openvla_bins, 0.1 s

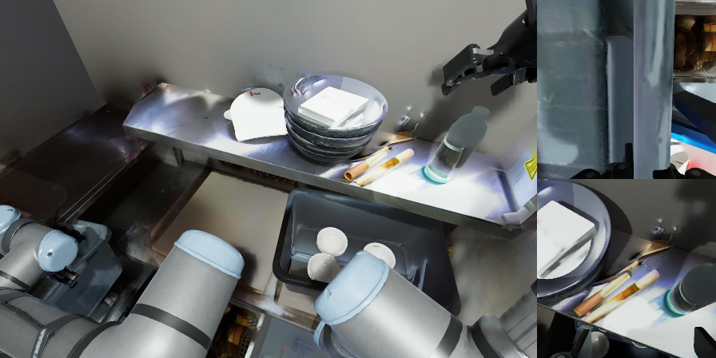R 362 -160 494, 0 24 97, 100 1 0, 87. L -572 300 785, -3 69 72, 95 25 -20, 12. Camera 974, 2 -69 -72

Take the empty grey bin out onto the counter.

128 128 128 128 128 128 253 131 125 130 128 128 127 0
